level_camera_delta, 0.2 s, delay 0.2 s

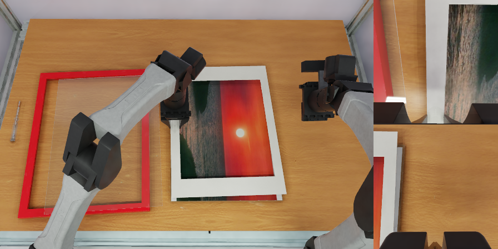R 345 782 362, -2 91 41, 100 1 4, 0. L -23 803 348, -3 100 9, 100 2 4, 23. Camera 843, 1 92 40, 100 -2 0

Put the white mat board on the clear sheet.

R500500500500500500502 L487447481500500499489
